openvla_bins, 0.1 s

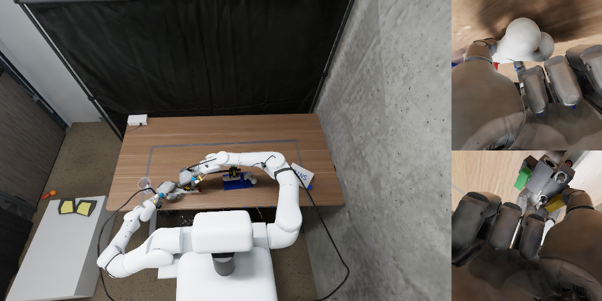R -224 213 1400, 1 41 91, 98 17 -9, 28, tips -62 -145 232, -59 -182 233, -30 -144 134, -9 -147 131, 10 -154 123. L -272 256 1474, 52 36 78, -8 -89 46, 25, tips -60 151 223, -61 188 225, -30 153 127, -9 155 123, 10 161 115. Camera 1392, -1 -54 -84

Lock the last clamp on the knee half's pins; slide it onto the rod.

128 128 128 127 136 140 0 128 128 128 128 128 128 128 128 128 128 128 128 128 128 128 128 128 128 128 128 128 0 128 128 128 128 128 128 128 128 128 128 128 128 128 128 128
